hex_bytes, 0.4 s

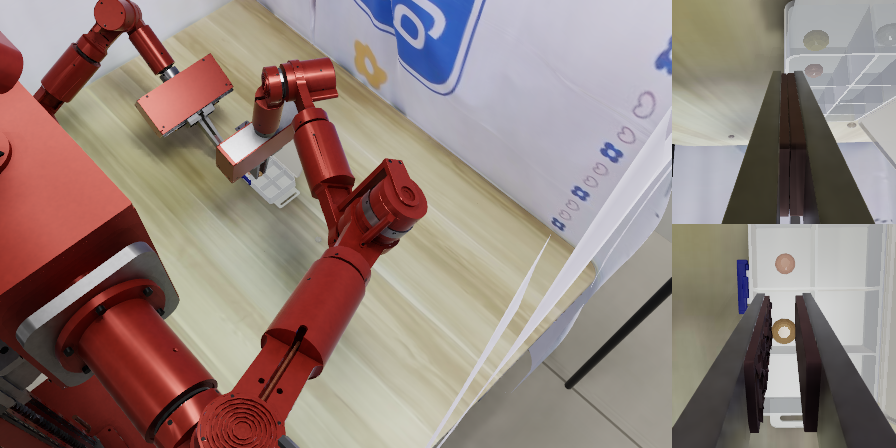R -142 977 698, -18 96 20, 73 -1 69, 9. L -203 988 740, 56 60 -57, 73 -2 68, 0. Camera 1024, 0 86 51, 100 0 0

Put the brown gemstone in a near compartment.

7F5804853800800800F21800800800800800800FFF
